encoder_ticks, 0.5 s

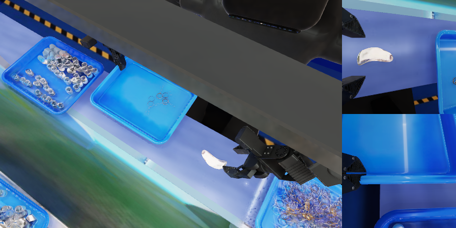R joints 92 -34 -49 -118 -57 36 30, 3 -488 29, 23 28 -93, -10 -95 -31, 3. L joints -32 69 -65 -154 11 60 -43, 203 96 109, -6 -45 -89, -99 15 -1, 70. Camera 452 -5 867, -37 -19 -91, -45 89 0
3100,1657,1489,705,1401,2460,2392,3,1687,2827,1313,299,2174,2725,1555,70

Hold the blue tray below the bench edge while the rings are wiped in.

3029,1582,1469,713,1326,2544,2330,0,1687,2827,1313,299,2174,2725,1555,70
